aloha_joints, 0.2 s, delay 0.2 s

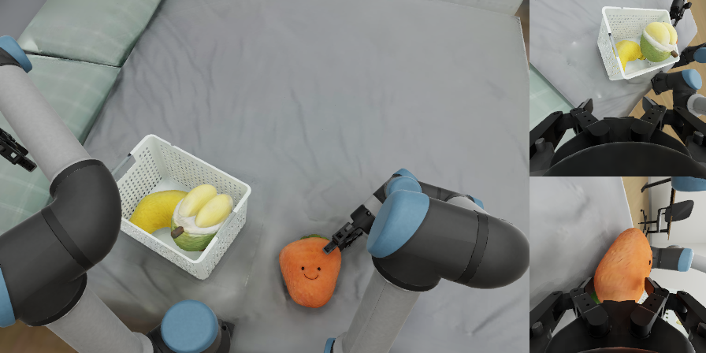R joints -184 -66 115 -82 -61 107, 319 -18 59, -70 54 -47, -37 28 88, 85. L joints -123 -72 67 -62 -105 90, 224 724 345, 0 -46 -89, -50 -77 40, 85. Camera -150 36 1180, 50 14 -86, 28 -96 0
[-2.153, -1.259, 1.178, -1.083, -1.826, 1.566, 1.00, -3.217, -1.145, 2.006, -1.425, -1.065, 1.872, 0.99]

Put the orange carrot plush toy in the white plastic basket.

[-2.153, -1.259, 1.178, -1.083, -1.826, 1.566, 1.00, -3.211, -1.150, 2.016, -1.433, -1.059, 1.875, 1.00]
